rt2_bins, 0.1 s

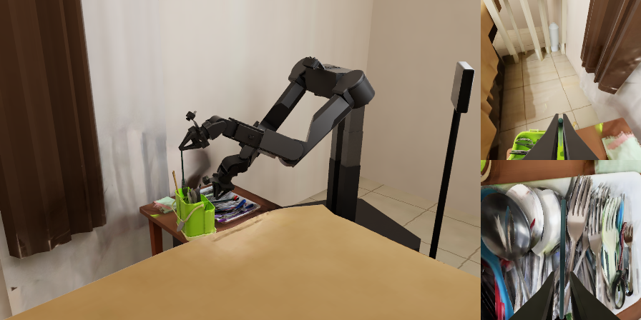R 524 -14 52, 29 -27 -92, 14 -94 32, 16. L 697 108 337, 89 10 -44, 11 -99 -2, 4. Camera 1048 1676 868, -33 -88 -34, -94 35 0

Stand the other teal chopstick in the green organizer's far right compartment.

0 129 127 126 128 128 129 215 128 128 128 128 128 128 255
